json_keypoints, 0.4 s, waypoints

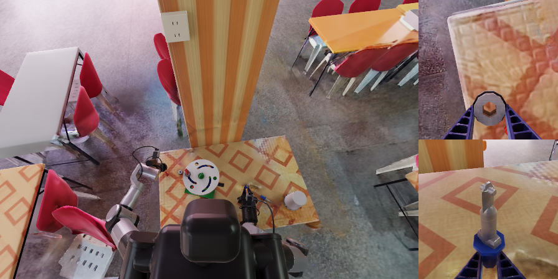R 358 -255 58, 97 -3 -25, -3 -100 -1, 15. L 507 326 77, 50 -2 -87, -4 -100 0, 33. Camera 37 -32 1314, 48 2 -88, 0 -100 -2
{"right": {"points": [242.5, -251.8, 88.6, 359.0, -237.4, 58.2, 357.9, -272.8, 57.8]}, "left": {"points": [447.3, 327.6, 181.1, 506.1, 299.4, 77.0, 508.1, 352.0, 77.2]}}

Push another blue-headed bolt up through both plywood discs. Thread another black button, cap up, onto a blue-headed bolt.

{"right": {"points": [205.6, -164.4, 133.6, 306.2, -107.2, 100.4, 314.4, -125.4, 99.8]}, "left": {"points": [382.5, 298.0, 315.4, 433.4, 265.3, 211.2, 441.5, 283.6, 211.4]}}
